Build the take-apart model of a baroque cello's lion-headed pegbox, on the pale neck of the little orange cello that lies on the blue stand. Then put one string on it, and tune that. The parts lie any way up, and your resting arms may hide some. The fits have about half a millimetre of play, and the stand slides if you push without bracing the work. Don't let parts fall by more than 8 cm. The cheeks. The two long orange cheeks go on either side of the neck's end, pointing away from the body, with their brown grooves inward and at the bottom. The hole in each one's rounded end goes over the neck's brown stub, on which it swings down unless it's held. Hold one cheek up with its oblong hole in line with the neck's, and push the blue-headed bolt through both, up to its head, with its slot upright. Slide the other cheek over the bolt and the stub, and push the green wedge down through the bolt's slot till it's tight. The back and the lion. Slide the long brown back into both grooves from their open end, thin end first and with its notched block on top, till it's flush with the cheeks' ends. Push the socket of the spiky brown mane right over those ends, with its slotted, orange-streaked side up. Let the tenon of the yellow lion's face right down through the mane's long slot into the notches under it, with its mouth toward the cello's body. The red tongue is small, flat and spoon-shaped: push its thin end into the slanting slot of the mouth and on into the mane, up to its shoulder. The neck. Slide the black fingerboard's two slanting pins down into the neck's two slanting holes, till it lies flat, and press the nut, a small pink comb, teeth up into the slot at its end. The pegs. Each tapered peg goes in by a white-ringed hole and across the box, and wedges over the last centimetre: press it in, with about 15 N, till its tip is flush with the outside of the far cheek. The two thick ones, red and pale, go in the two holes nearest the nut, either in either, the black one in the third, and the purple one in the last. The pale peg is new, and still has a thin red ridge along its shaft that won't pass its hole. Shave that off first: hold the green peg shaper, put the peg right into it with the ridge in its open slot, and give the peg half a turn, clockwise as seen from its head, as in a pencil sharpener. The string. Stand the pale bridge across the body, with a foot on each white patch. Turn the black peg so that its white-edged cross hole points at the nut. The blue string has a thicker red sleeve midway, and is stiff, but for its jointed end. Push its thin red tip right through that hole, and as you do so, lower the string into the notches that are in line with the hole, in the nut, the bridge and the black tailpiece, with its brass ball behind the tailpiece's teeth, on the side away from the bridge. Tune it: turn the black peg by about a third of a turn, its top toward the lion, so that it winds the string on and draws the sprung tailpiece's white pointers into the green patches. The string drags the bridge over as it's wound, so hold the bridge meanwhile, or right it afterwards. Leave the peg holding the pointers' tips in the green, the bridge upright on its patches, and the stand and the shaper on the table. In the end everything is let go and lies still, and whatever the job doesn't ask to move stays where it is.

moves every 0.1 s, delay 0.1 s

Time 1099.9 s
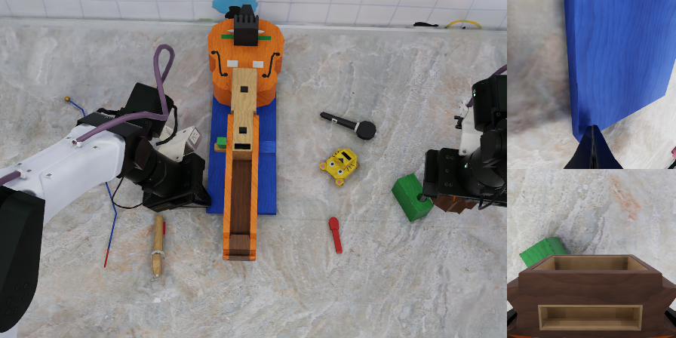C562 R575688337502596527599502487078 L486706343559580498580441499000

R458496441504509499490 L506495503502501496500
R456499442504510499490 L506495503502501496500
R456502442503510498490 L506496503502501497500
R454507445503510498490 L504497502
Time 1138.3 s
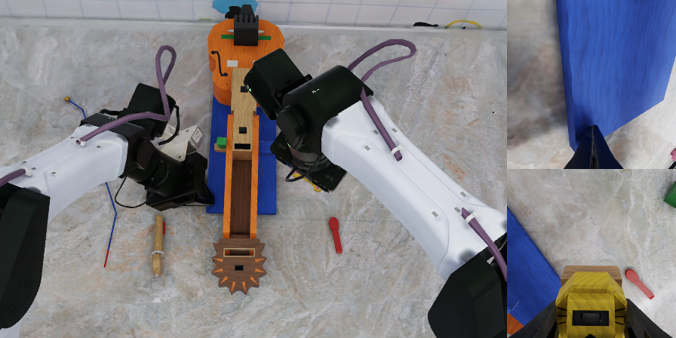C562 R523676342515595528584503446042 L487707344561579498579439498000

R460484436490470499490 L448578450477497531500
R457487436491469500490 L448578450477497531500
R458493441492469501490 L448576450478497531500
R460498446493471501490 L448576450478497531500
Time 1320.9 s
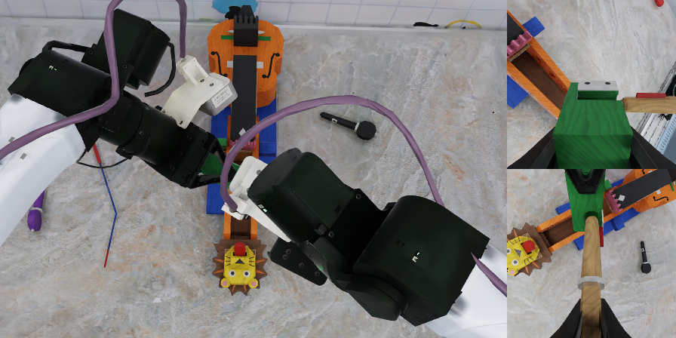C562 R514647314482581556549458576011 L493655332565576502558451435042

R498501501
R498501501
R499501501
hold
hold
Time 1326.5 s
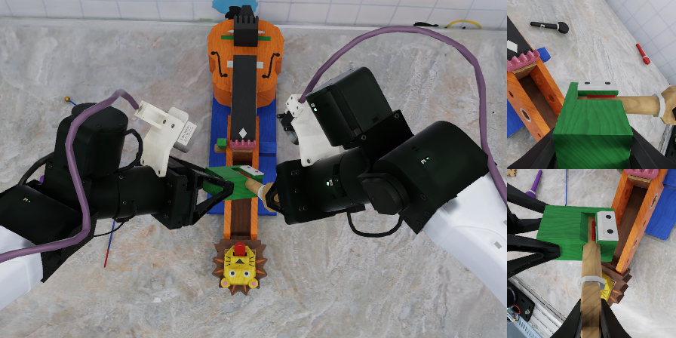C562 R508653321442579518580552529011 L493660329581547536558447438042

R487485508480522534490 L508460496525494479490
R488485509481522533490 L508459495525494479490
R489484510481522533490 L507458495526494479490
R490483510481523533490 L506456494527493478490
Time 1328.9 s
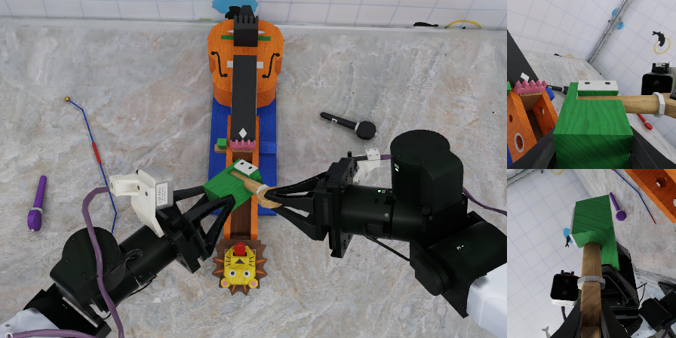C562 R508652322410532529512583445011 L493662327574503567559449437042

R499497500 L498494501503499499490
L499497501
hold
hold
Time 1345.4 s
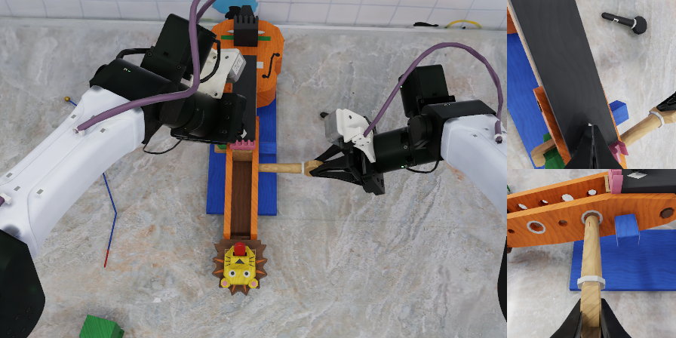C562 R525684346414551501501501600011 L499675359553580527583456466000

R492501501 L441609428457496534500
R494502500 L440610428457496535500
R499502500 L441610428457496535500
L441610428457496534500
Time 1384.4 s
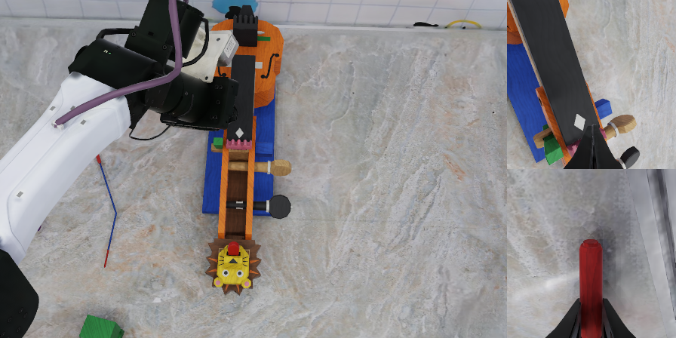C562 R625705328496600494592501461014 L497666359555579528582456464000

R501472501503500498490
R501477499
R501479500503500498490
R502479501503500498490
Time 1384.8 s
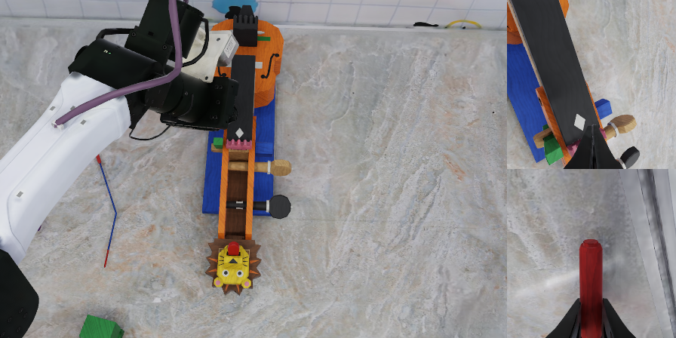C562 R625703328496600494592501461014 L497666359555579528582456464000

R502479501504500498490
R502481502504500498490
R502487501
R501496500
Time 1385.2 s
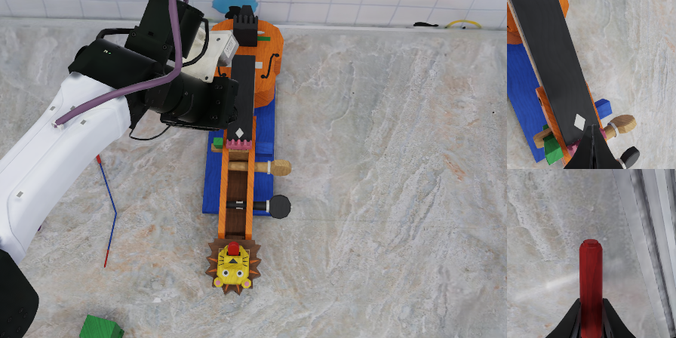C562 R625697328498600498592501461014 L497666360555579528582456464000

R501502499
R501504499
R501504499
R500503499
R500503500
R500503500
R500503500
R500503500
R500503500
R500503500
R500503500
R500503500
R500503500
R500503500
R500503500
R500503500
R480496503505505508490 L509486492507504497540
R461488507512511515490 L519472484513509494540
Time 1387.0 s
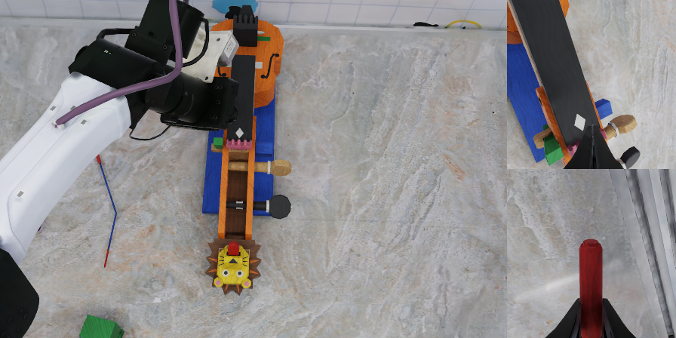C562 R625697328498600498592501461014 L497666360555579528582456464015

R438477507518516522490 L528456465522516490526
R423461510525520525490 L538432448532522485500
R417448515530521525490 L541427435538526481500
R418446517531523526490 L542433432539527480500
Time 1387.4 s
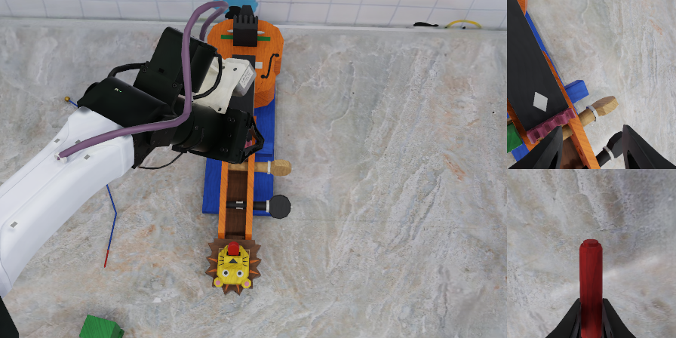C562 R606692327478597513583525450014 L505663344564571529572457445040

R420449517530523527490 L535452438533524483500
R422451517529524528490 L530467446527521486500
R424449519530524528490 L521472460521516489500
R426444521531525529490 L514472469517513491500
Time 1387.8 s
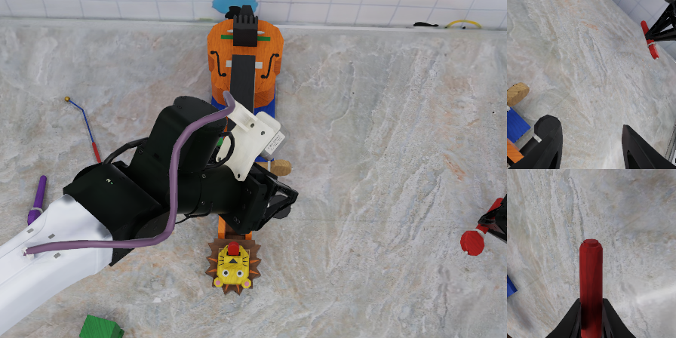C562 R578680326464582544561557444014 L515660323578557525551464422040

R429439521533525530490 L508470482514508492500
R431435521534526531490 L503472489511505494500
R433434518534525531490 L500475494509503495500
R437433517533525531490 L500477495507503495500
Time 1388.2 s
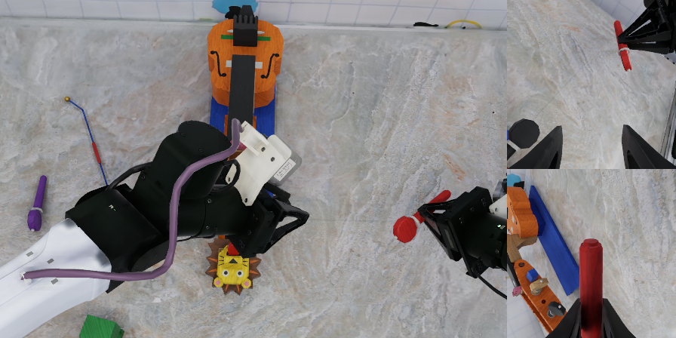C562 R552669326456560567538580454014 L517658320580554525548466419040

R446440514529522528490 L499477495507502495500
R455445512526520525490 L499477495507503495500
R468456508521515520490 L499478495507502495500
R475465504517509515490 L500479496506502496500
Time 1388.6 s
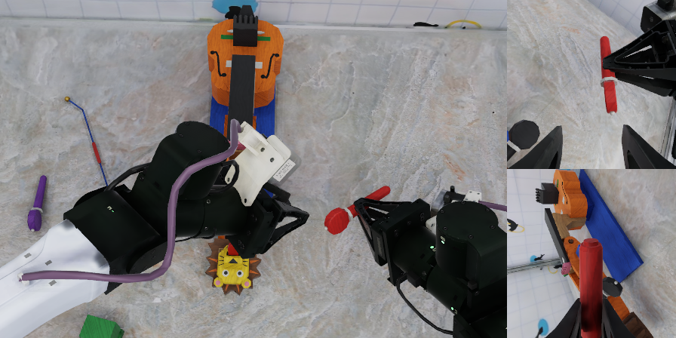C562 R534663324454543578522590464014 L516655320582551526546468417040

R489471506513507512490 L501486497504502497500
R497474508511506510490 L501495499
R501476508509505509490
R500477507509504508490
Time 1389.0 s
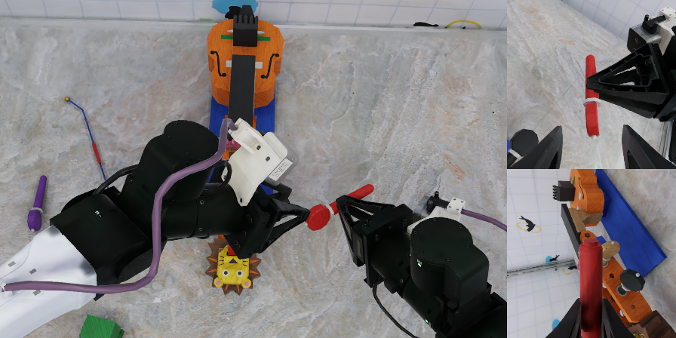C562 R533662325455539580519592466014 L516652319583549526544469416040

R500479505508503507490
R500479505508503507490
R499480504508502507490
R499482503507501506490
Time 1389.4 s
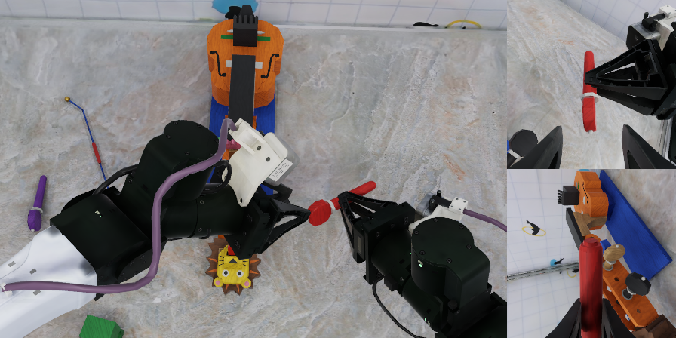C562 R533660326456535583515594468014 L516652319583549526544469416040

R498484502506501504490
R499487501504500503490
R499492500
R500496500
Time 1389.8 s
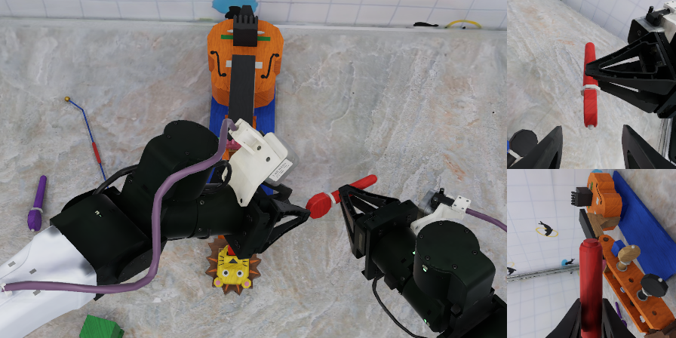C562 R533657326456530584512595472014 L516652319583549526544469416040

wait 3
L510505504501498500500
L519510509501497500500
L523514510501497500500
L522515512500497500500
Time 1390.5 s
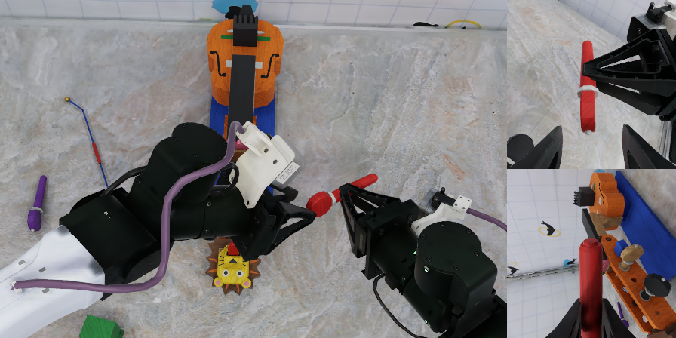C562 R533657326455530584512595472014 L521655319584549524543470415040

L517510511500496500500
L514505511501496499500
L510500509501496499500
L506499508501496499500
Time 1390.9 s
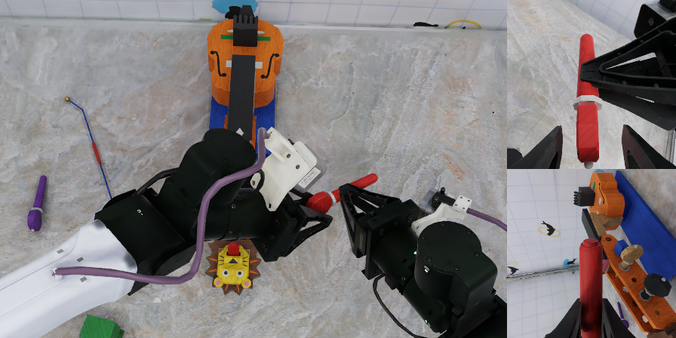C562 R533657326455530584512595472014 L525659320583550524543470415040

L503498507500496499500
L502499507500496499500
L502499506500496500500
L502500506500496500500
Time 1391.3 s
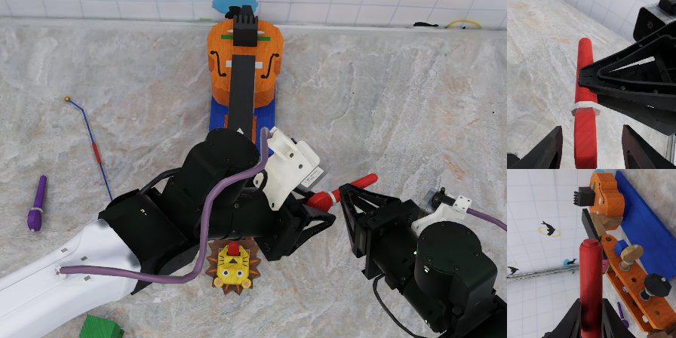C562 R533657326455530584512595472014 L525659320583550524543470415040

L502500505500497500500
L501501503
L500501502
hold
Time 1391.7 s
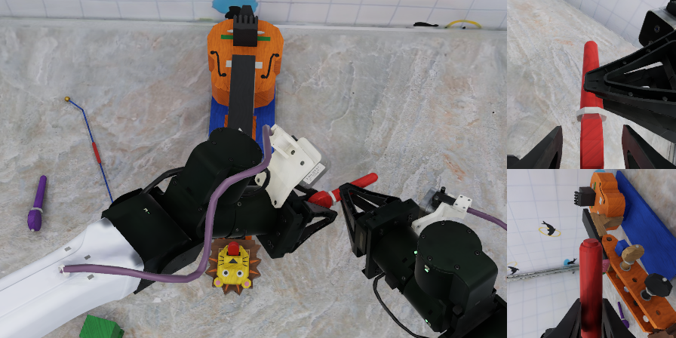C562 R533657326456530584512595472014 L525659322583550526545470416040

hold
hold
hold
L500500500500500500460
L500500500500500500460
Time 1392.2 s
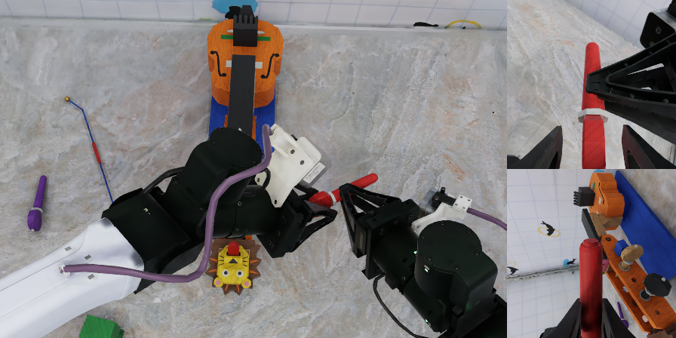C562 R533657326456530584512595472014 L525659322583550527545470416017

L500500500500500500483
L500500500500500500490
L500500500500500500490
L500500500500500500490
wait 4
R500500500501500500514
R500500500500500500511
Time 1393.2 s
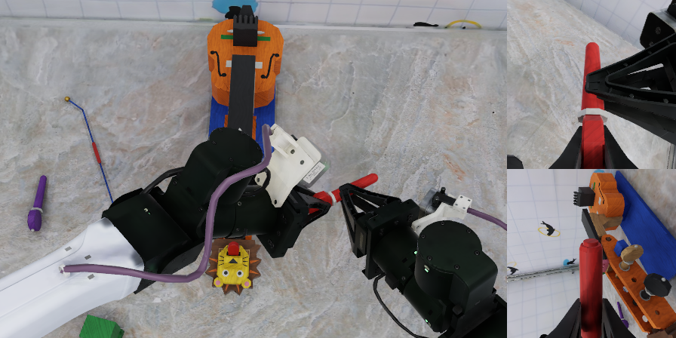C562 R533657326456530584512595472020 L526659322583550526545469416011

R500500500500500500509
hold
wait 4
R505501487499499498500
R511502473497498495500
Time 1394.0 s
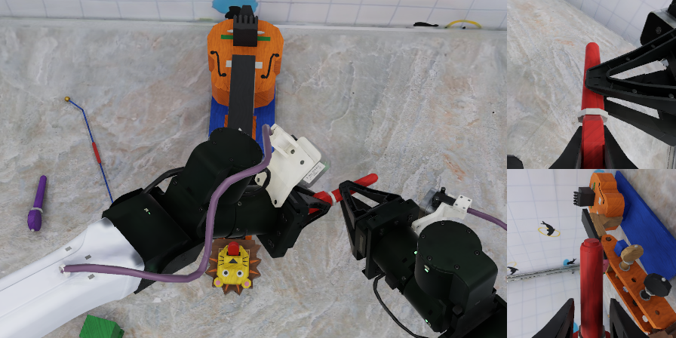C562 R533655325455530584512596473025 L526659322583550526545469416011

R511499471502491491500 L487504499505509500490
R506502475506484485500 L473509499509518501490
R499513490509477476500 L450517499512524502490
R495521501512472469500 L430523499512526502490
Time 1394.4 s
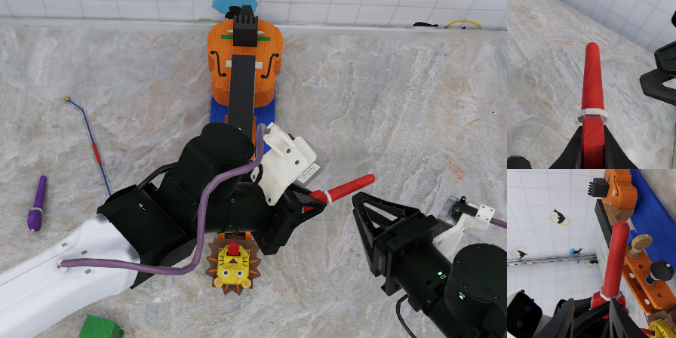C562 R535650319449526582521596483025 L520661325584550522538475411011

R491523508513469465500 L421521493512528502490
R487522511513468465500 L420516486512529501490
R484518513514467465500 L422514480511530500490
R484518514514467466500 L422517475509530500490
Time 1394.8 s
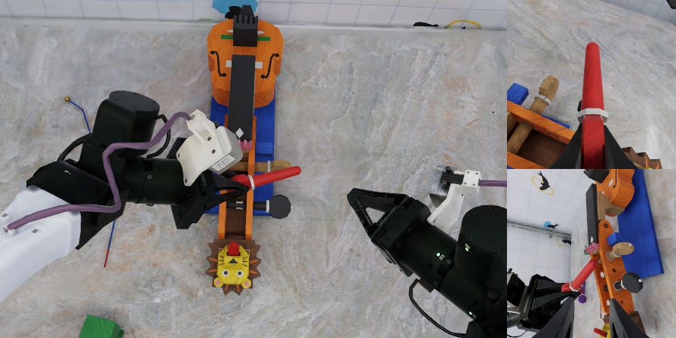C562 R533656325438538568557582506025 L490669333585551514522491403011

R482516516514467467475 L426517479508530499490
R480519517513467467475 L431517487508529498490
R478522518512467466491 L441526496505524498490
R478524519511468466500 L449531502502519497490
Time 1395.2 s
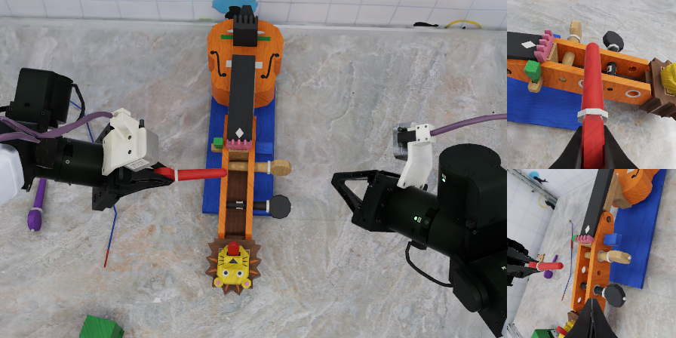C562 R527658334434550555573558535000 L467676341583555506502506400011

R475525519510468466500 L473531501498512495490
R473526519509468466500 L494528500494506493490
R469528519508468465500 L511516491492502493490
R470530522507469464500 L517507490492500493490
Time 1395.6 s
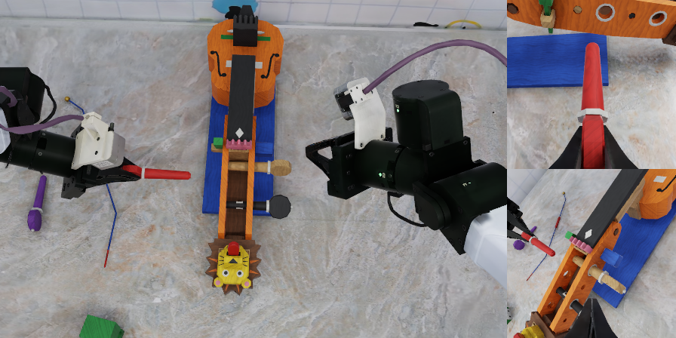C562 R517659343435561544572533561000 L461687346583556502497508400011

R469529526507471465500 L522500488492500492490
R468528529507473467500 L523500484489500492490
R471531525505481474500 L523498481488500493490
R474536520503487481500 L522497480488500493490
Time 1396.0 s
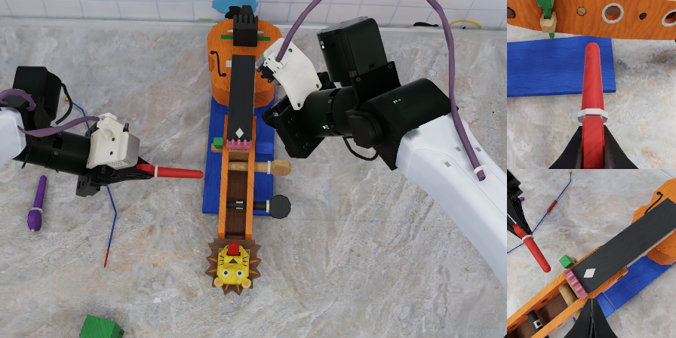C562 R502660357442572537556503583000 L467688347583556502495511401011

R484543508497494487500 L516497478488500493490
R490544504495498491500 L510496478489500493490
R498536499494500493500 L505495479490499493490
R500527499495500495500 L504494480490499493490
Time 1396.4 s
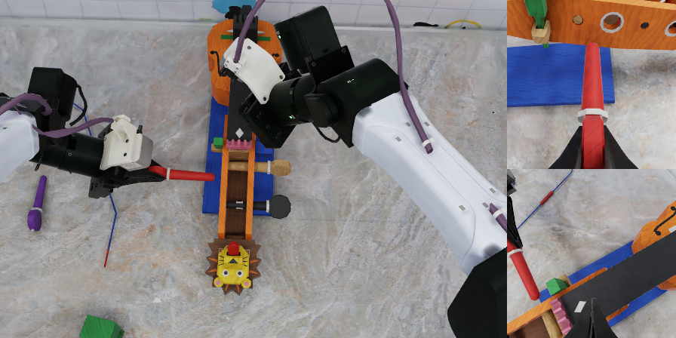C562 R498666359444576535553500585000 L469689347583556501495509401011

R501522498496500496500 L504493480490500493490
R501522498496500496500 L504491481491500493490
R501522498496500496500 L504491481491500493490
R501522498496501496500 L503492482491500494490
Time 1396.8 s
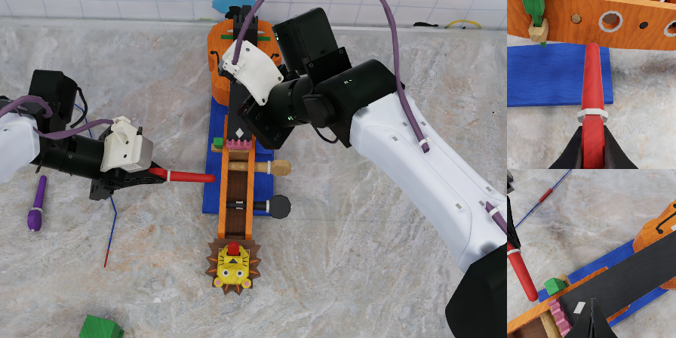C562 R498667359445576534553500585000 L470689345585553500496506400011

R501521498496501496500 L503491485493500496490
R501517498496500497500 L502491489495500498490
R501512497497500498500 L501494493497500499490
R502507497 L500498496
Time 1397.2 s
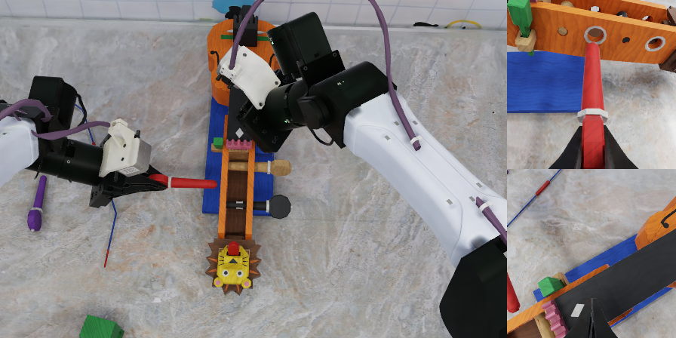C562 R498671360446578533553500585000 L470686342586551498496502400011

R502504497 L499502498
R502502497 L499503500
R501500498 L499502500
R501500498 L500502501
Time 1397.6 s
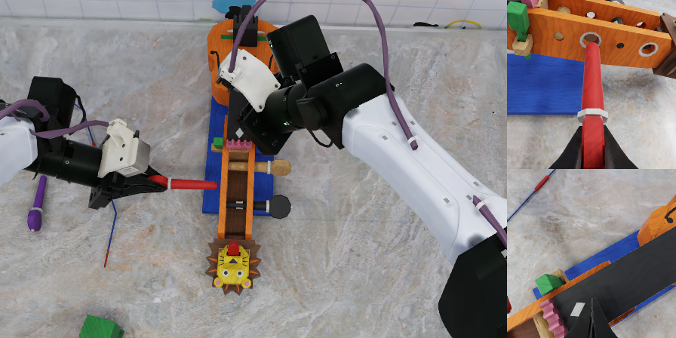C562 R498672359447579532553501585000 L470686341586550497496501400011

R501499499 L500502501
L500502501
L499502501
L499502501
L499502501
L500502501
R500498500 L500502501
L500502501
L499502501
L499502501
L499502501
L502501501
L504500502500501500490
L503500502
L503500502
L502500503
L502500503
L502500503
L502500503
L502500503
L501500503
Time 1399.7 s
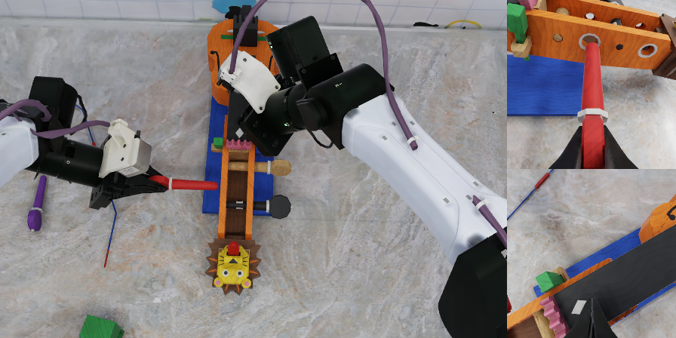C562 R498672359447579532553501585000 L471686342586550497495502400011

L500501502
L500503500
L500503499
L500502499
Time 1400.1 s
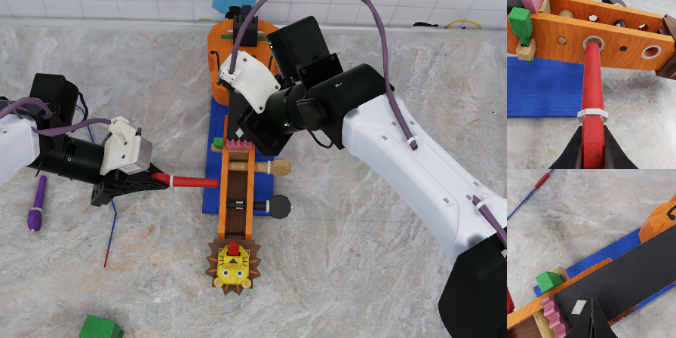C562 R498672359447579532553501585000 L471686342586550497495502400011

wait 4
R499501501
R499503502
R499506501
R500508500500501500500
R505520494496501496500 L501500500
R509527490493501493500 L503500500
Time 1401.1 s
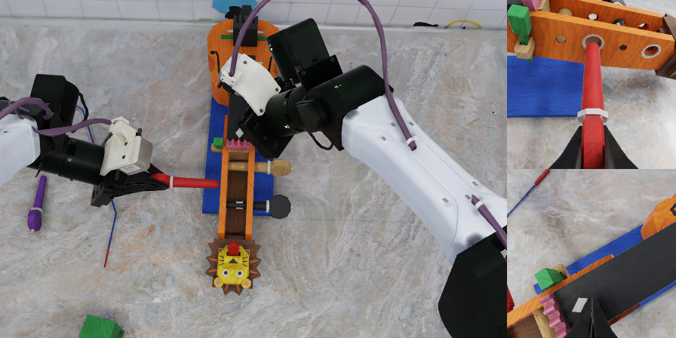C562 R499674358448580530553502585000 L471686342586550496495501400011

R518545480486502488500 L503500500
R528565469478503481500 L502500500
R539585455470503475500
R550605439462503468500
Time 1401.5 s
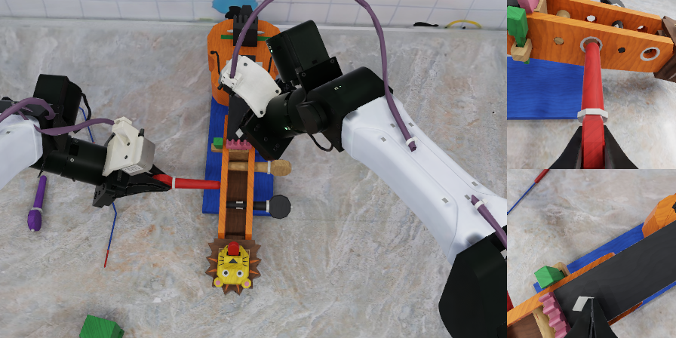C562 R499674358448580531553502585000 L472686342586550496495500400011

R557615430457503464500
R564624421452504461500
R562623423453504462500 L501500501
R560622425454504462500
R560622425454504462500
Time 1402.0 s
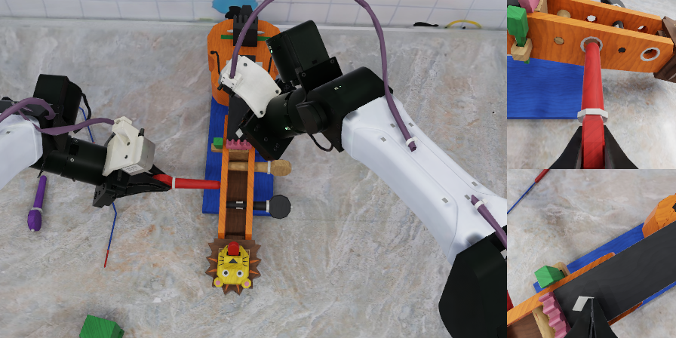C562 R499674358448580531553502585000 L472686342586550496495500400011

R561622425454504462500
R561622425454504462500 L502500501
R560622425454504462500 L502500502501499499490
R560622425454504462500 L506501500
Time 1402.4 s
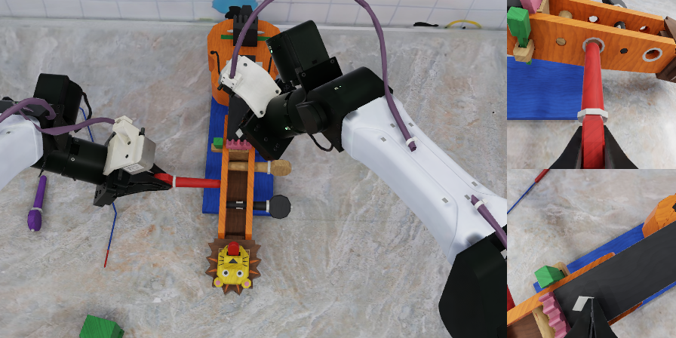C562 R499674358448580531553502585000 L473686342586550496496500400011

R560621425454504462500 L509501499
R561622425454504462500 L508498499
R560622425454504462500 L507498499
R560622425454504462500 L507498500503502501490
